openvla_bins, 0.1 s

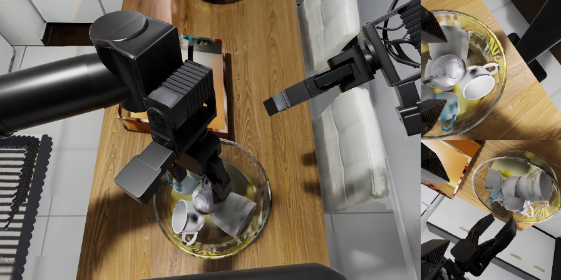R 107 -57 517, -81 38 44, -41 16 -90, 81. L -20 96 578, 7 62 78, -82 -41 40, 80. Camera 714, 1 -38 -93

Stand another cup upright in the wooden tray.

128 128 128 128 128 128 202 129 134 135 128 129 127 201
